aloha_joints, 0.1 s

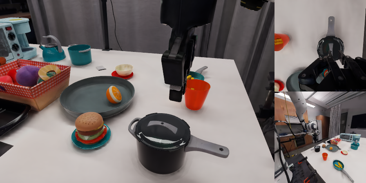R joints 7 6 20 -139 -5 146 31, 438 219 179, 0 -1 -100, 1 100 -1, 24. Camera 387 499 339, 37 -78 -50, -91 -41 -2
[0.114, 0.113, 0.348, -2.427, -0.086, 2.544, 0.539, 0.27]

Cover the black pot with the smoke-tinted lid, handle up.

[0.109, 0.072, 0.359, -2.428, -0.042, 2.502, 0.484, 0.27]
